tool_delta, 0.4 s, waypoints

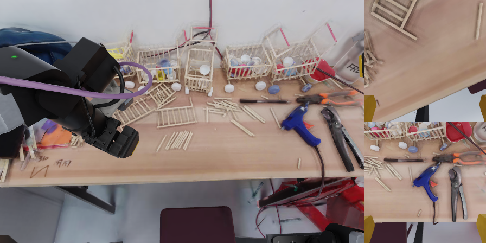R 354 248 236, -1 89 46, 100 0 3, 93. L -154 432 191, 8 98 15, 90 -1 -43, 92. Camera 544, 2 88 47, 100 -2 0

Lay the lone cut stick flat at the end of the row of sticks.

R500500500 L498496496501500500501
